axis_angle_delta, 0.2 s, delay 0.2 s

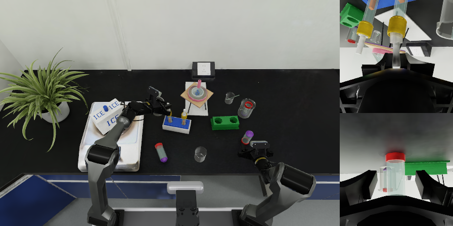R 337 -371 51, 86 3 -51, -2 100 3, 61. L 506 45 176, 51 -68 -53, 69 69 -22, 11. Camera -117 17 998, 57 1 -82, 0 -100 -2

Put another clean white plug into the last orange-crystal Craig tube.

right position: 0.0 0.0 0.0; gripper: 6.2
left position: -0.8 -0.5 2.9; rotation: -0.18 -0.98 0.06 9.4; gripper: 0.0
